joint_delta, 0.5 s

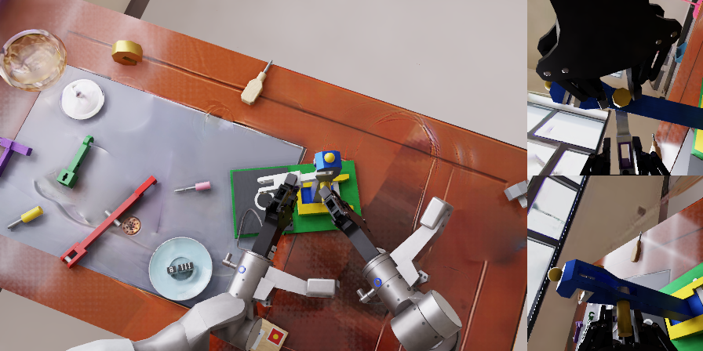R joints -8 10 -4 -102 60 46 11, 442 -47 147, 60 76 -24, 22 -45 -87, 24. L joints 3 6 50 -78 57 35 41, 447 20 128, 99 -7 12, 10 -24 -97, 25. Camera 149 -37 1093, 29 11 -95, 35 -94 0

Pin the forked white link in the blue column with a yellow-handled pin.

R475515521474511514508499 L500500500500500500500498
